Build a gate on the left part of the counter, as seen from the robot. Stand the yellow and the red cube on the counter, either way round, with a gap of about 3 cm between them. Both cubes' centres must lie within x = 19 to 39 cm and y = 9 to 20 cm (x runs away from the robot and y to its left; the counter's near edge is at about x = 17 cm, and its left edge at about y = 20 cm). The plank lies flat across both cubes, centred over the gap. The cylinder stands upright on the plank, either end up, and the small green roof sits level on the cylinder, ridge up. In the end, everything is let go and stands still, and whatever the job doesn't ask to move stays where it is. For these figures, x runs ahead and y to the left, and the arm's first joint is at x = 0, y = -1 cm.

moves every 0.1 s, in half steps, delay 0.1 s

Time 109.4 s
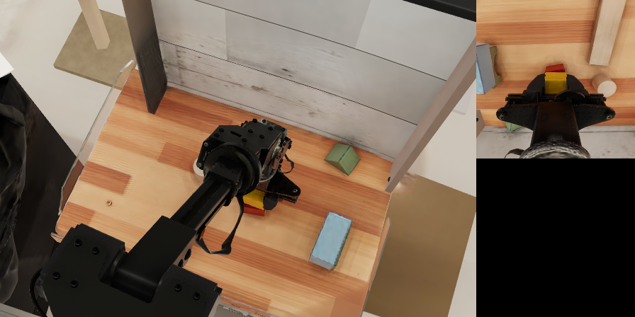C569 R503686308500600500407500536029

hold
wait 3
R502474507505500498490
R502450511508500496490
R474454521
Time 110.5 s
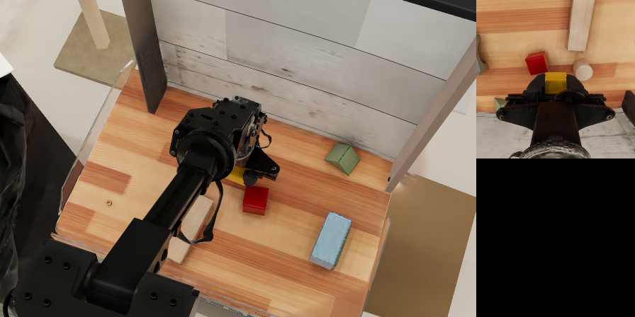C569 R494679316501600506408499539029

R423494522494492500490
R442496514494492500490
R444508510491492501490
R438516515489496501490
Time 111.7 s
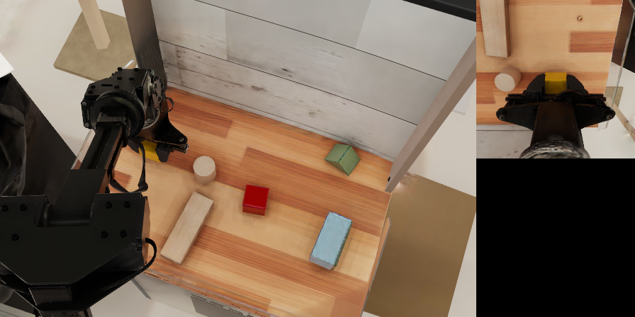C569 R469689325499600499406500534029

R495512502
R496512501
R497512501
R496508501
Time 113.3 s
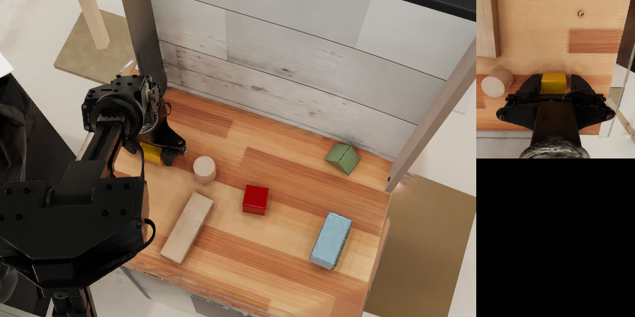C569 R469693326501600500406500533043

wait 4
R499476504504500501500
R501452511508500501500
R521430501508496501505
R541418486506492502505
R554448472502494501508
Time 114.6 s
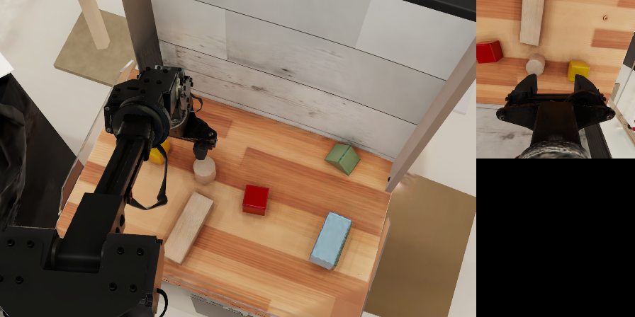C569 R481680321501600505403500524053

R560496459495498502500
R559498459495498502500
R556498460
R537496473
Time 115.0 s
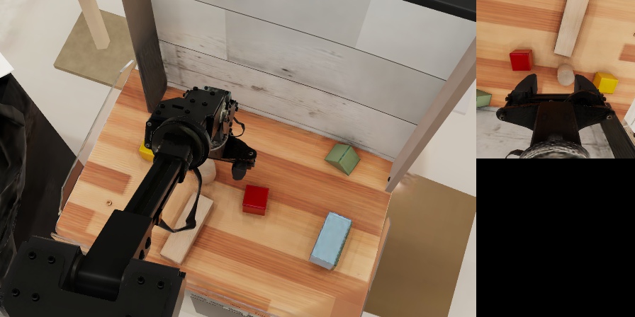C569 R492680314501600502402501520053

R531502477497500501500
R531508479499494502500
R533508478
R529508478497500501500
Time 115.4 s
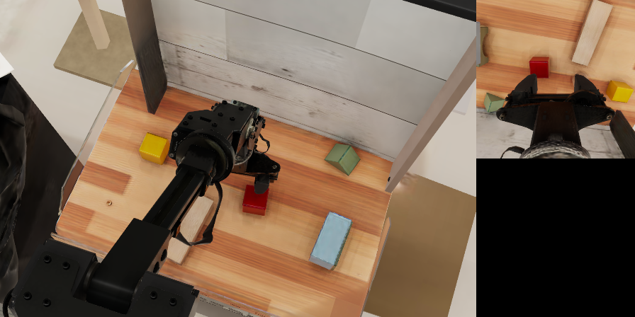C569 R498681310501600500402501517053

R522508484
R514504490
R509510492500498500500
R506516494
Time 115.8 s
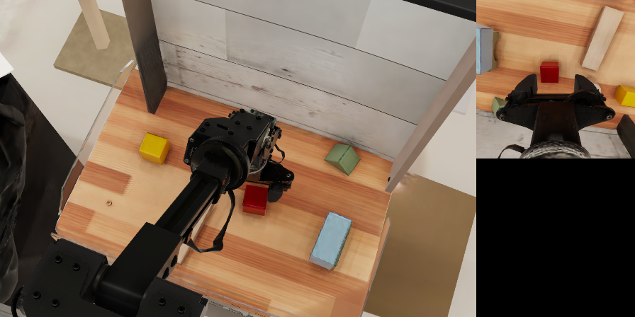C569 R500681309500600499401501517053

R508518494501498503500
R508520494
R508518494
R506512496
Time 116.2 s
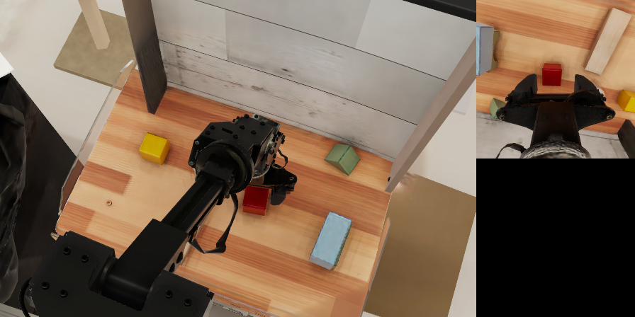C569 R501684309500600499401500514053

R504506495
R503504497
R503504497
R503504497
R503502499
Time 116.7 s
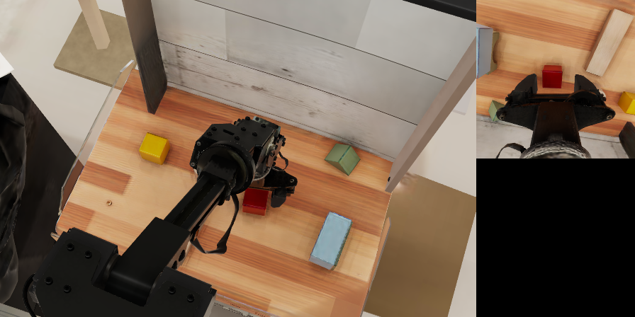C569 R501685308500600499401500514053

R503502499
hold
hold
hold
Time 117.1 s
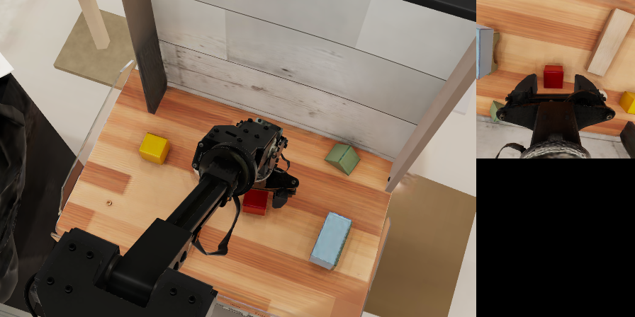C569 R502685308500600500401500515053

hold
R503514499
R503524499
R501524498
R502520501
R502512501
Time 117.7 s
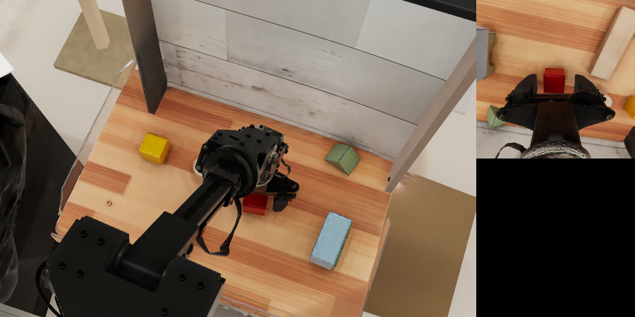C569 R502689308500600500401500514053

R502510501
R501512503
R501514503
R501510503
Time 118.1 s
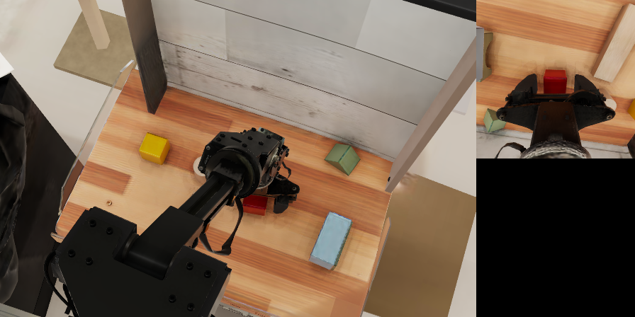C569 R502692308500600500401500515053

R501508503
R501506503
R501504503501500498460
R501500503501500498460
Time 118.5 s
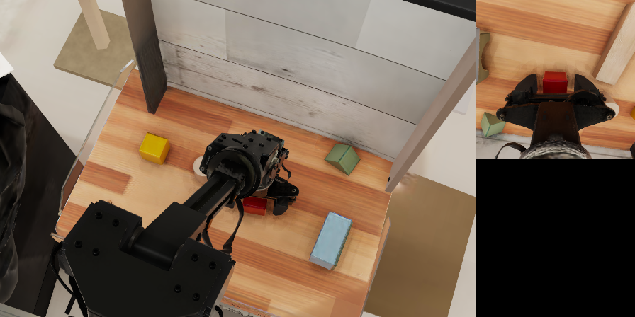C569 R502693308500600500401500515039

R499498502500500500462
R499498502500498500472
R499500502500500500472
R499500502500500500472
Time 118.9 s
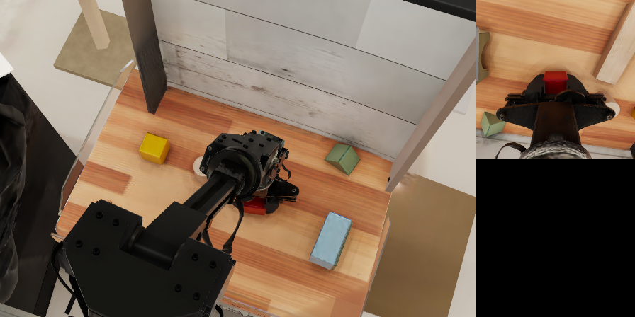C569 R503693308500600500401500515030

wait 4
R502478505503500497490
R505456510508500496490
R483438511507504498490
R461426508505508498490
R440446503501508498490
R423466503497502501490
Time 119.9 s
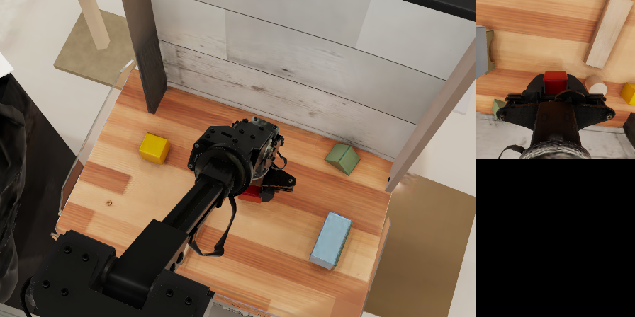C569 R498682312502600506403500523030

R421478496493498502490
R422486494496500501490
R420492494496500501490
R418496493493500502490
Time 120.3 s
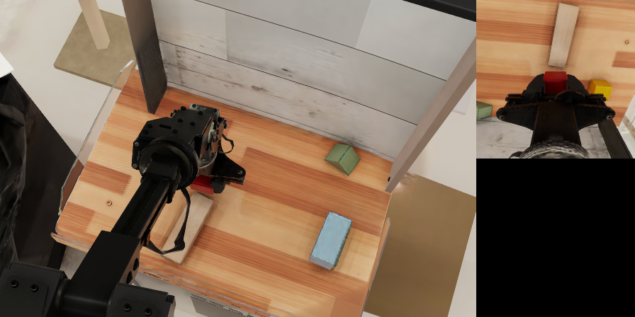C569 R483681312500600504404499527030

R421506496496500501490
R429514499498500499490
R439518500498500499490
R460514501
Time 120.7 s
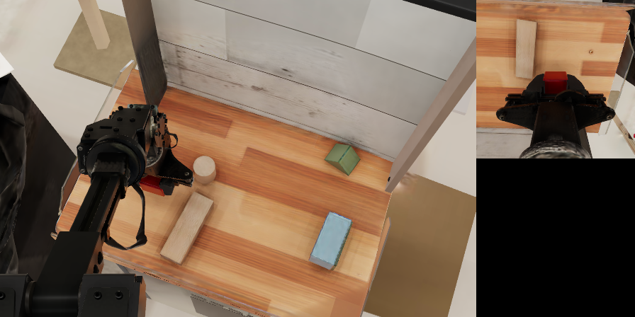C569 R471682311499600501405499530030

R474520502498500499490
R482524502
R486524504501502498490
R489520502
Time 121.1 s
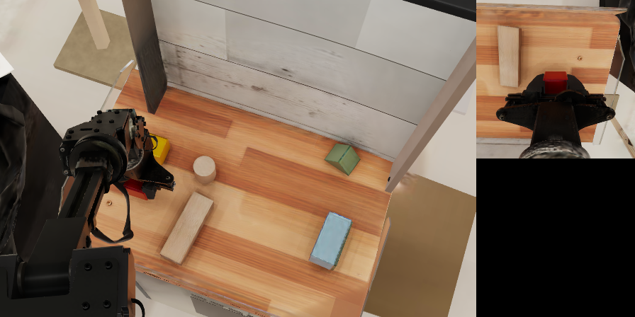C569 R466687312500600500405500532030

R489516501
R494516500500500500490
R496516501
R496516499
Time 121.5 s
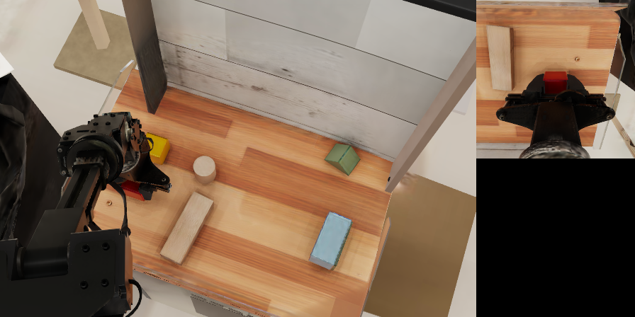C569 R465690312500600500405500532030

R496516501
R496510499
R498504499
hold
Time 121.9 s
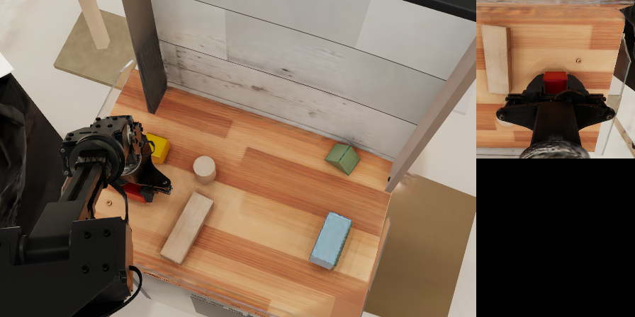C569 R465692312500600500405500532030

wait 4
R496500501
R494502498
R496506499
R498510499
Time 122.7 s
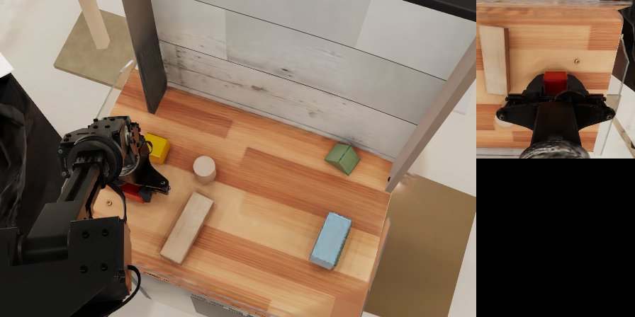C569 R464692312500600500405500532030

R499510502
R502508501
R502504501500500500516
R499502502500500500516
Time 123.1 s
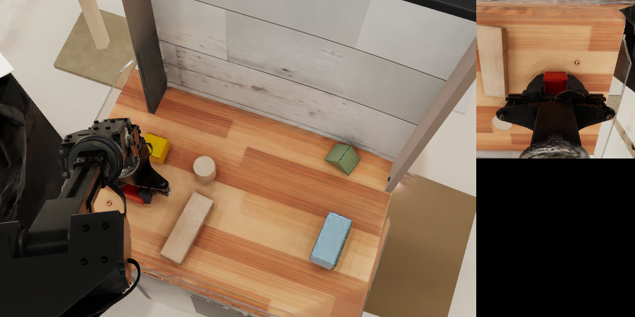C569 R464693312500600500405500532030

R500502500500500500513
hold
hold
hold
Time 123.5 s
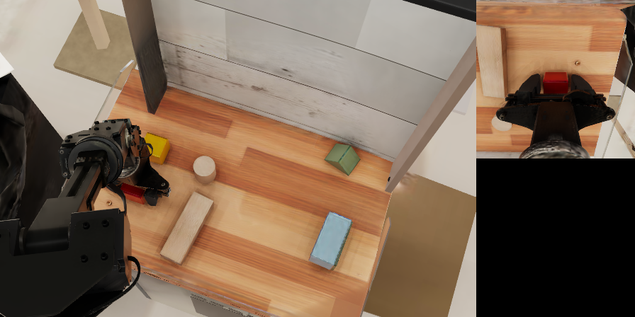C569 R464694312500600500405500532044

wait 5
R499474508504500499500
R499448515508500501500
R513424500506504500505
R528412480502506501505
R547444468499508502510
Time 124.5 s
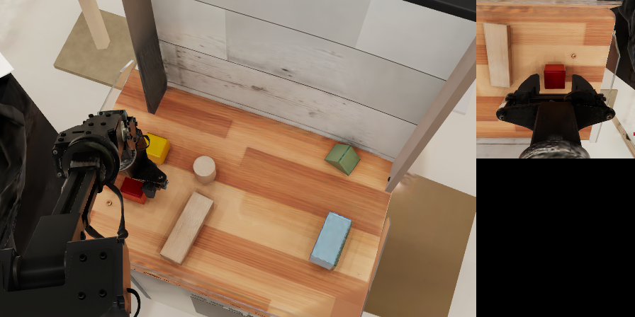C569 R465682313499600505406498533048

R560482455497510501508
R563502446492510499500
R549498462496508501500
R534506474497508501500
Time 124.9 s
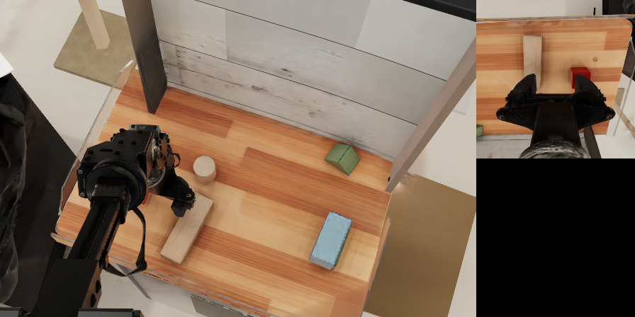C569 R474681305500600503407499536056

R527518477496508501500
R522522480496506501500
R520518486498506499500
R515518486
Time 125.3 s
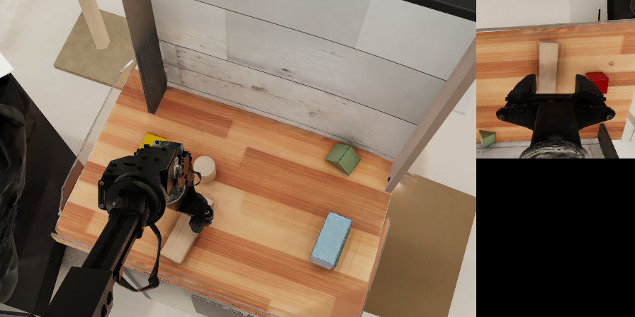C569 R479684301500600501408500540056

R510512491
R506512494497504501500
R506516496
R506518496497504501500
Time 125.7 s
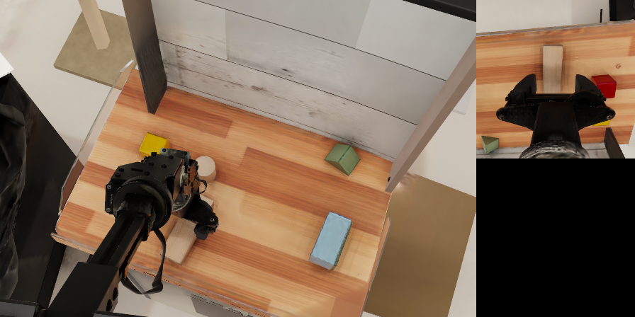C569 R480686300500600501409500541056

R506518494
R506514496
R503508497
R503504497
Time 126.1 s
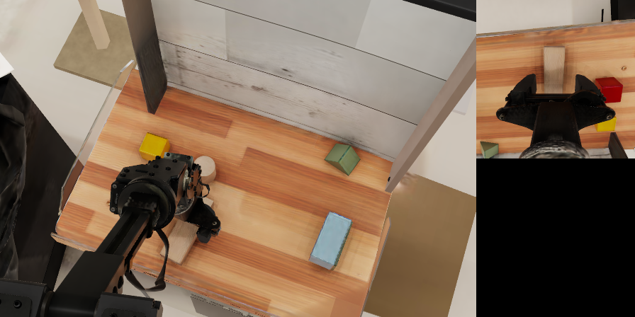C569 R480689300500600500409500542056

R503502497
R503502497
R503502497
R503502497
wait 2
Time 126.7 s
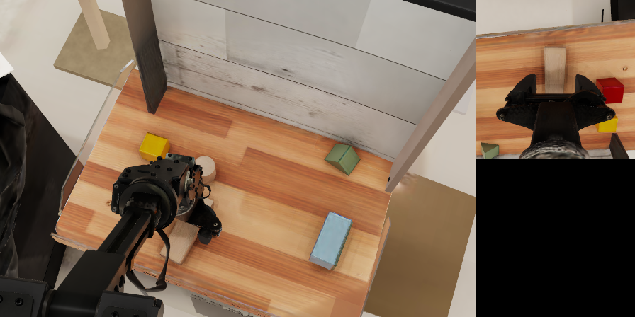C569 R481689300500600500409500542056

hold
hold
R500508500
R500514500
R501516498
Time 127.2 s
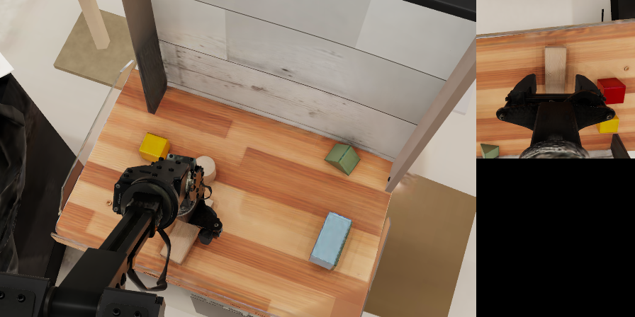C569 R481690300500600500409500543056

R503514499
R502514501
R501514503
R499510502
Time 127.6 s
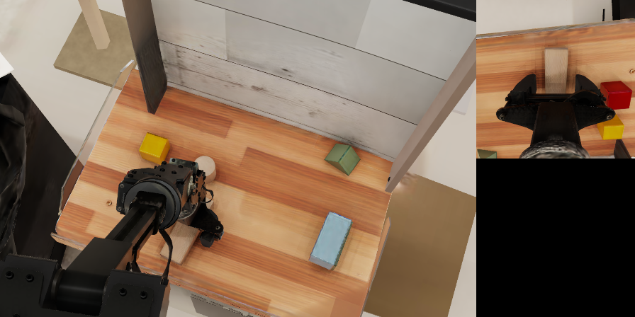C569 R481693300500600499409500542056

R500506500
R499504502
R499502502502500501460
R499500502502500501460
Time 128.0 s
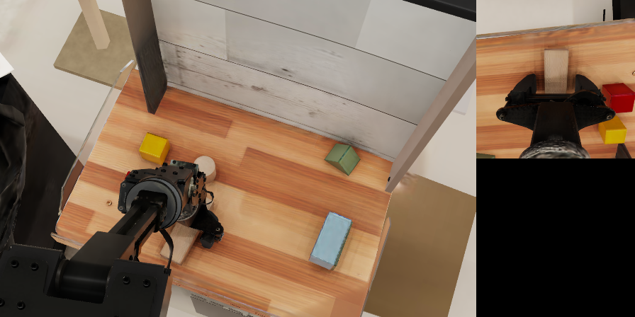C569 R481694300500600499409500543049

R499500502500500500460
R500500500500500500473
R500500500500500500473
R500500500500500500472
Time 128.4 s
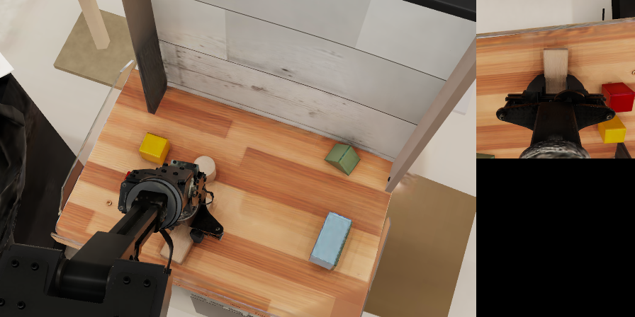C569 R481694300500600500410500543029

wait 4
R501474509505498498490
R503450516510498497490
R487424531510496497490
R474408540504494499490
R460434554503492499490
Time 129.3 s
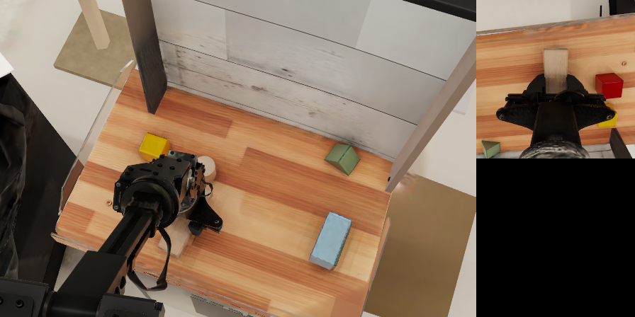C569 R480684304500600503410498543029

R449464556501492498490
R450482548496490499490
R462494531494492500490
R471508522494492500490
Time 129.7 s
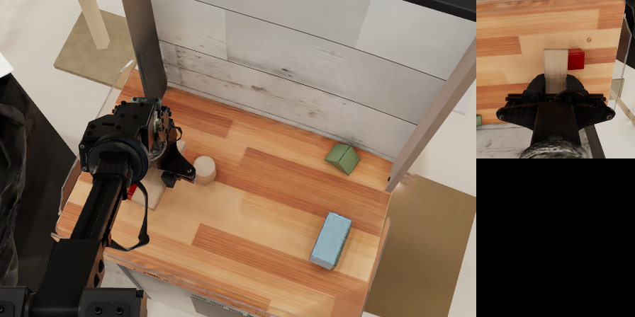C569 R472678315500600506408497539029

R475516517492494499490
R478516516492496499490
R479512512494496500490
R483510507494496498490
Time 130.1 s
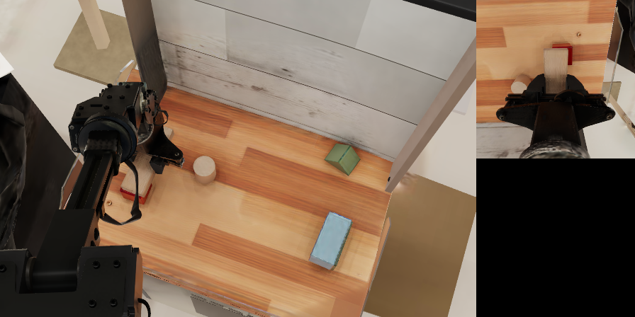C569 R469681319500600504407498536029

R489510502
R491512501
R496512501
R495512502
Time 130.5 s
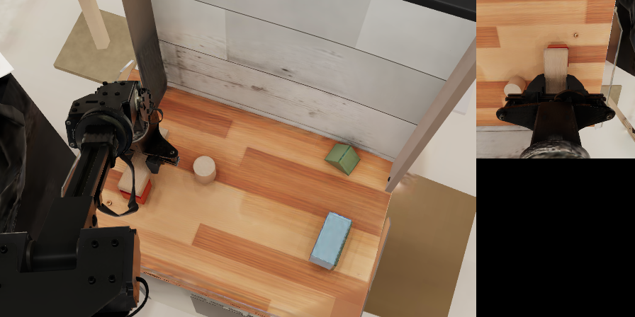C569 R468684319500600501407500536029

R495508502
R495504502
R494498504
R494498504
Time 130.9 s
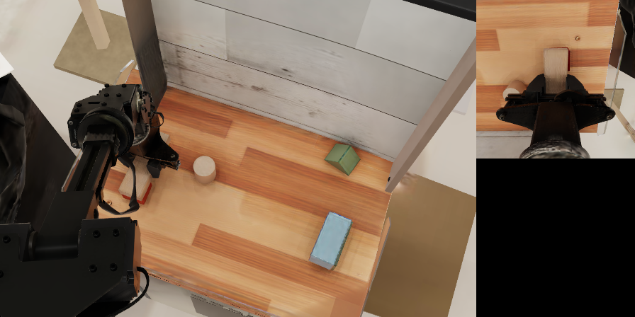C569 R468686318500600499407501536029

R494498504
R494496504
R497498503
hold
hold
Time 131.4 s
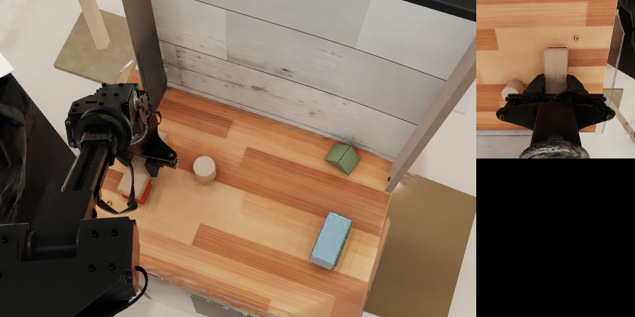C569 R467685319500600499406501535029

hold
R497500503
R496502505
R497506501
R500510500
R502510501
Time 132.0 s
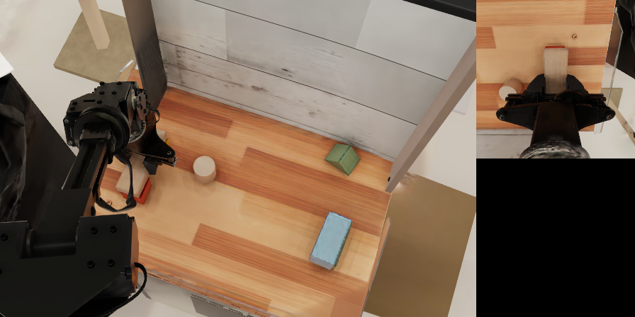C569 R467686320500600500406500535029

R502508501
R500504500497500501516
R501502498499500502516
R501504496498500499513
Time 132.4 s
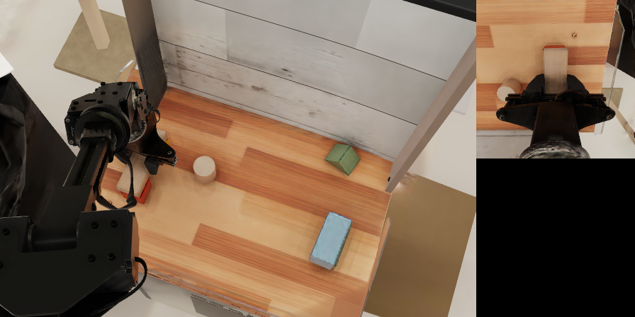C569 R467687320500600500406500535042

hold
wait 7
R501478504504500501500
R501456511508500501500
R514452507506486500506
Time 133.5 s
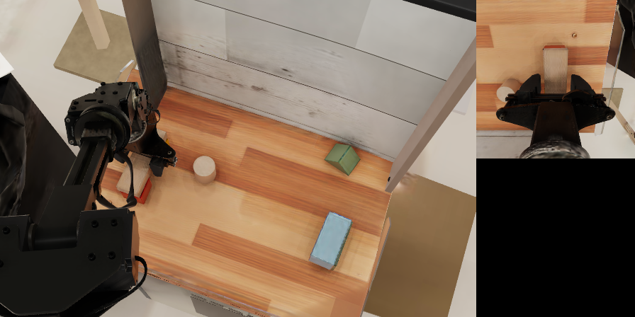C569 R467686320500600501406500535043

R528452505506472500506
R546470490499468502508
R557486482494468500506
R561496477492470499505
